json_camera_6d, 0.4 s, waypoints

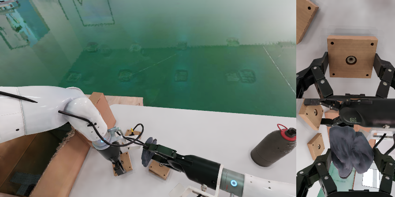R 2 191 549, -84 -12 53, -31 -69 -65, 73. L -115 285 671, 14 65 75, 32 69 -65, 79. Camera 712, -12 -65 -75
{"right": {"position": [0.002, 0.191, 0.549], "rotation": [-0.447, 0.712, -0.541, -0.312, -0.692, -0.651], "gripper": 0.073}, "left": {"position": [-0.115, 0.285, 0.671], "rotation": [0.939, -0.325, 0.111, 0.315, 0.688, -0.653], "gripper": 0.079}}

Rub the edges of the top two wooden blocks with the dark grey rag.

{"right": {"position": [0.002, 0.191, 0.550], "rotation": [-0.451, 0.711, -0.540, -0.312, -0.692, -0.651], "gripper": 0.033}, "left": {"position": [-0.124, 0.299, 0.688], "rotation": [0.942, -0.310, 0.128, 0.316, 0.693, -0.648], "gripper": 0.038}}
